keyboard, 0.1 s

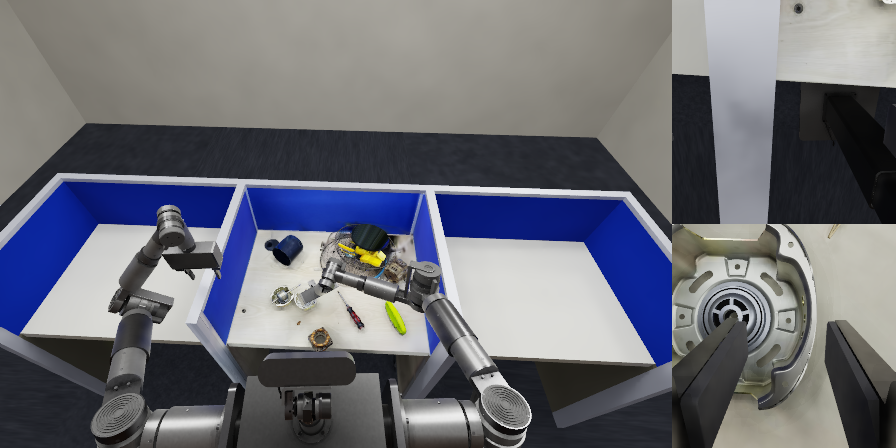R -93 1229 681, -21 90 37, 87 -1 50, 28. L -432 917 578, 2 100 1, 100 -2 3, 80. Camera 1292, 0 75 66, 100 0 0

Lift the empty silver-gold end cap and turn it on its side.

R> d1 f3 w4 x1 L> x1
